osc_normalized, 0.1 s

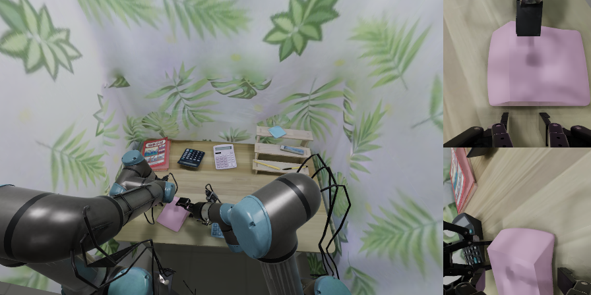R 330 217 41, 30 70 -65, -26 -59 -76, 88. L 379 323 25, -10 -23 -97, -91 41 0, 41. Camera -65 48 986, 63 0 -77, 3 -100 2

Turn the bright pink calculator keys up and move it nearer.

[0.000, 0.000, -0.008, 0.000, 0.000, 0.000, -1.00, 0.000, 0.000, -0.004, 0.000, 0.000, 0.000, 0.09]
